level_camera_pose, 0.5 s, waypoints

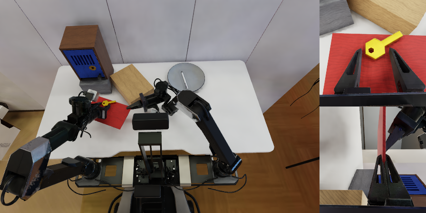R -155 745 410, -93 0 -38, -1 -100 2, 4. L -276 732 418, 26 59 76, 95 -1 -31, 45. Camera 858, -1 87 49, 100 1 0
R461686352407500462499400502004 L431683354526559576595499469045

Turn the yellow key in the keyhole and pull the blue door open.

R461686352407500462499400502000 L430674355562558553567498426046
